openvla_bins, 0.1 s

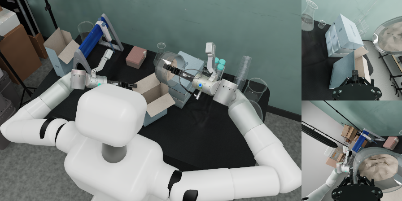R 65 -131 1095, -76 -42 50, 51 10 86, 9. L -75 -68 1281, 91 7 40, 40 10 -91, 1. Camera 1255, 0 -55 -83

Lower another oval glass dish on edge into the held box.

124 129 128 123 122 141 0 128 128 128 128 128 128 0
